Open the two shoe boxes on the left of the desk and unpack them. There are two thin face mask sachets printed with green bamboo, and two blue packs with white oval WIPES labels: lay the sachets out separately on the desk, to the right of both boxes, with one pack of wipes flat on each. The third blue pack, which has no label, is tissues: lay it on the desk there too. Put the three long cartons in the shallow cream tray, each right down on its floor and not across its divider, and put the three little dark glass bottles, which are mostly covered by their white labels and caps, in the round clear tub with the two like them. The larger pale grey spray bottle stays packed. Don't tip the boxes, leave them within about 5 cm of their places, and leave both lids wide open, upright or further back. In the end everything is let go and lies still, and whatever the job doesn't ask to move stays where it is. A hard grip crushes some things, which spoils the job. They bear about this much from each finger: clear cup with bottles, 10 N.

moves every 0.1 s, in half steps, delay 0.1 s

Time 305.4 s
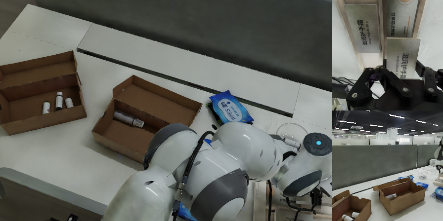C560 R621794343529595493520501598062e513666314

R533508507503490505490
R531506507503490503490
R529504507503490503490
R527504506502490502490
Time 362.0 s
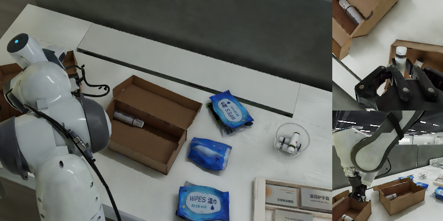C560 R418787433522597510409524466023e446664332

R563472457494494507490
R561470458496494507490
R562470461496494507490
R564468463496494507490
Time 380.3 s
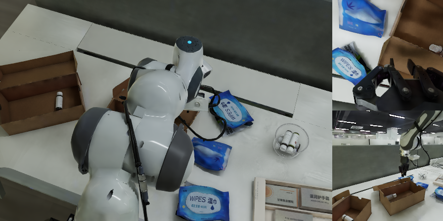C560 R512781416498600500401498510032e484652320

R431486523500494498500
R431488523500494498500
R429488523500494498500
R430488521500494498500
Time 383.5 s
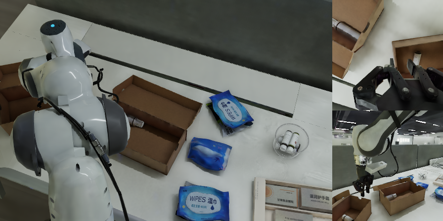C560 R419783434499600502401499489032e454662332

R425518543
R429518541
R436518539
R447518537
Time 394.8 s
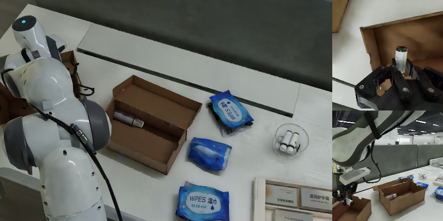C560 R404786443502600504400502493023e445674338

R570482454493496505490
R567486458494494507490
R565488459496494507490
R562486461496492507490
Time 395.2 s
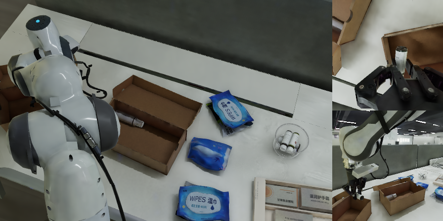C560 R417785438503600502400503494023e451668336

R562486463498492508490
R560484462498492508490
R559484464498494508490
R561482465499494506490
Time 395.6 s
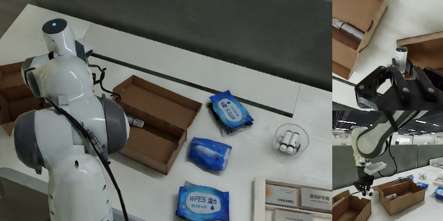C560 R428784434503600501400503494023e456662333

R561482467499494506490
R560482468499492506490
R560484470498492508490
R560484472500492508490
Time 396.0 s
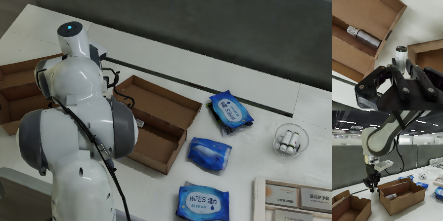C560 R438783430503600501400503494023e460658330

R561484473501494506490
R561484475501494506490
R561484475501492506490
R561482477501492506490
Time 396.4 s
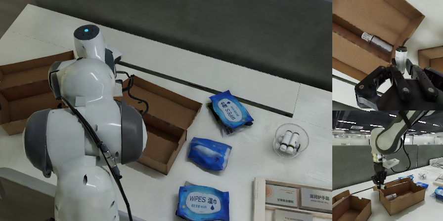C560 R451782426502600500400502494023e464654326

R562482479501492506490
R562482479501494506490
R562484481501494506490
R563484483501494506490
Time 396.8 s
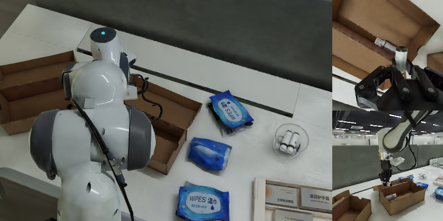C560 R463781422502600500400502494024e468651323

R565484486501492504490
R565484486503492505490
R564484488503494505490
R564484488503498505490
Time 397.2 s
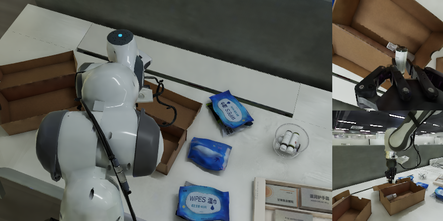C560 R474780419502600500400502494024e472649320

R566484490503502505490
R566484490503506505490
R565484492503510507490
R565484492503512507490
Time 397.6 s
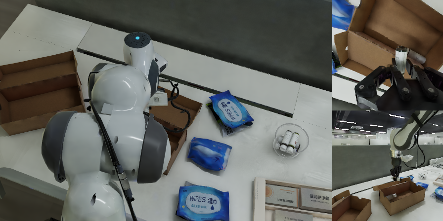C560 R486779416502600500400502500024e475648318

R567484495503512505490
R567486495501512504490
R566486496501512504490
R566486496501512504490
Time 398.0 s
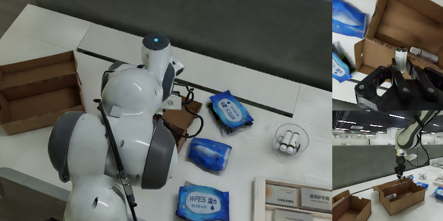C560 R497778414502600500400502509024e477647317

R566484498501512504490
R567484501501514504490
R567482503501514504490
R568482507501514504490
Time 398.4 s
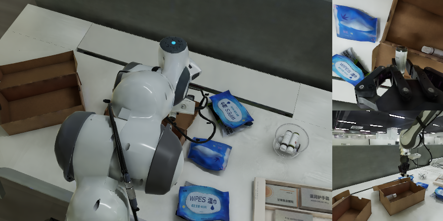C560 R508777411502600500402502518024e480647316

R570482509501516506490
R570484509501516506490
R570486509501516506490
R571488512499516506490
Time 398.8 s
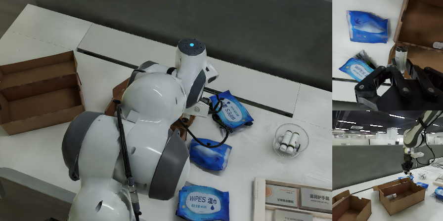C560 R522775409502600502404502529024e483647314

R571492514499516506490
R570494516499518506490
R572500516499518506490
R572504516499518506490
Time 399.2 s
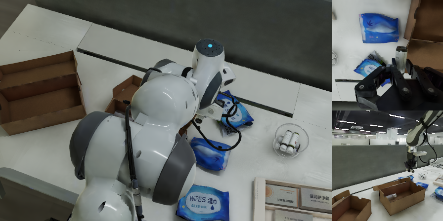C560 R532773407503600502407502537024e486648314

R574508517499518506490
R574510517499520506490
R574512517498514508490
R574514517498508508490
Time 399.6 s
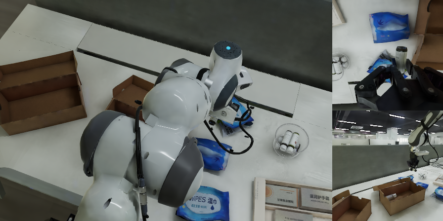C560 R545774404503600501412502547024e490650315

R577516515499502506490
R577518515499498506490
R577520513501494506490
R577522513500492508490
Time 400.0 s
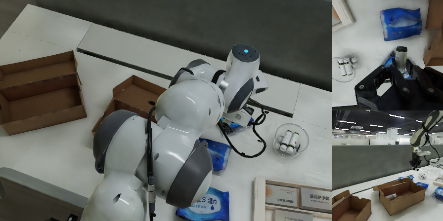C560 R556775402503600501414503550024e495653316

R577524513500492508490
R577526513500492508490
R577528513501492506490
R577528513501492506490
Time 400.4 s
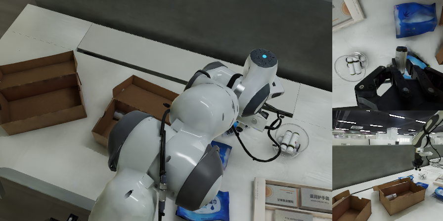C560 R566777400503600501414502551024e499657316

R577528513501492506490
R577528513500492508490
R579528514500492508490
R579528514502492509490
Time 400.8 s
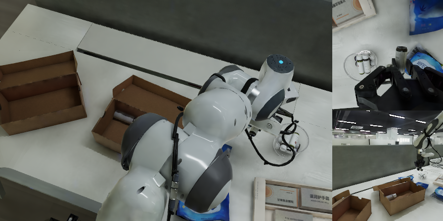C560 R579781397503600500414503551024e505662317

R579530514503492507490
R579530512503492507490
R579530512503492507490
R579530512503492507490
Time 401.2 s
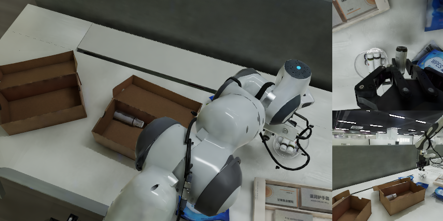C560 R590784394503600500414503551024e511669318

R575528513503492507490
R568526515503492507490
R558524517503492507490
R538520521503492507490
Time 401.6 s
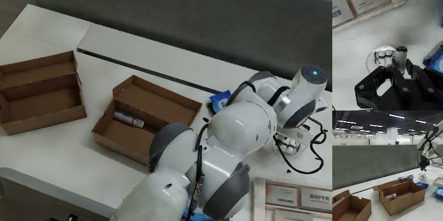C560 R601786392503600500414503551024e516675318

R532518522503492507490
R526516522503492507490
R526514520503492507490
R525514518503492507490
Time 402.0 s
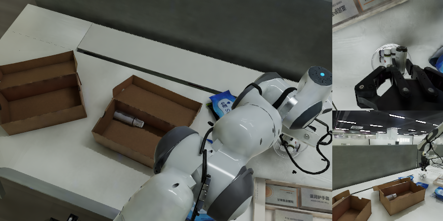C560 R604787392503600499414503551024e518680319

R525514516503492507490
R523514515503492507490
R523514515505492507490
R517514516505492507490
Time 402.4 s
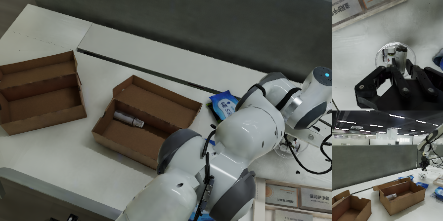C560 R608788392503600499414503551024e520683319

R511512517505492507490
R506510518503492507490
R502508517503492507490
R500508518503492505490
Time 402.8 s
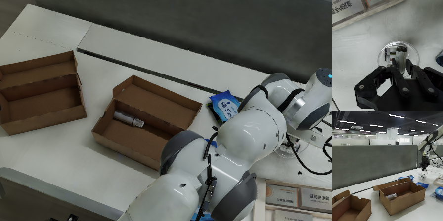C560 R608789392501600499414502550024e521685319

R506504520505492503490
R510494519504494501490
R511484517
R510482512
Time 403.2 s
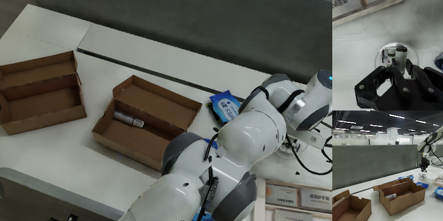C560 R608791393499600499412500547024e521688319

R506486508
R502494502
hold
R497502497
